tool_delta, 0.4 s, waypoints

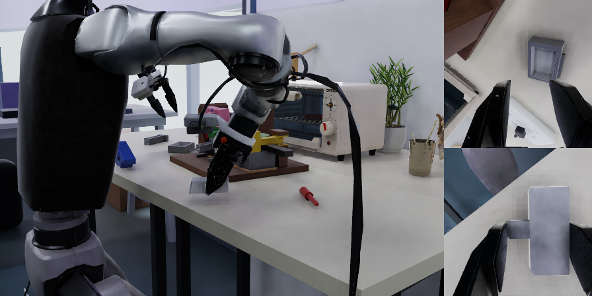R -19 204 745, -47 88 1, -1 -1 100, 45. L -136 125 1159, 47 88 7, -84 42 33, 33. Camera 236, 0 19 98, 100 0 0

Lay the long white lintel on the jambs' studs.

R503592441464494546488 L500500500500500500501
